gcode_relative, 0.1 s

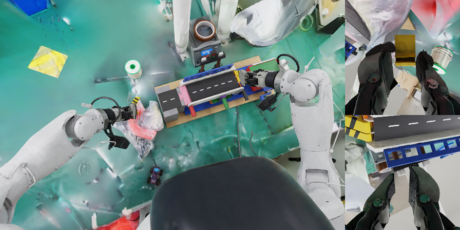R 463 -320 183, 53 49 -69, -32 87 37, 17. L 450 123 142, 25 -61 -75, 40 77 -50, 24. Camera 193 25 1044, 21 -5 -98, -25 -97 0

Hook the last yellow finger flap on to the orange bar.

T1 G91 G1 X-0.5 Y3.3 Z1.2 A-1.2 B-0.2 C0.6 S17.7
T2 G91 G1 X-2.9 Y0.3 Z1.0 A-0.7 B-0.1 C0.1 S0.0
